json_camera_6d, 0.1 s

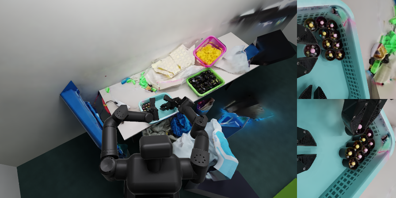R 126 83 1521, -60 27 75, 25 -83 50, 17. L 28 92 1468, -8 -12 99, 99 -12 7, 26. Camera 1388, 0 -51 -86
{"right": {"position": [0.126, 0.083, 1.521], "rotation": [-0.761, -0.486, -0.430, 0.248, -0.830, 0.500], "gripper": 0.017}, "left": {"position": [0.028, 0.092, 1.468], "rotation": [-0.106, -0.986, -0.125, 0.991, -0.115, 0.067], "gripper": 0.026}}

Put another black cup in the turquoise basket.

{"right": {"position": [0.127, 0.083, 1.521], "rotation": [-0.761, -0.486, -0.429, 0.248, -0.830, 0.499], "gripper": 0.016}, "left": {"position": [0.030, 0.094, 1.473], "rotation": [-0.106, -0.987, -0.125, 0.991, -0.115, 0.066], "gripper": 0.016}}
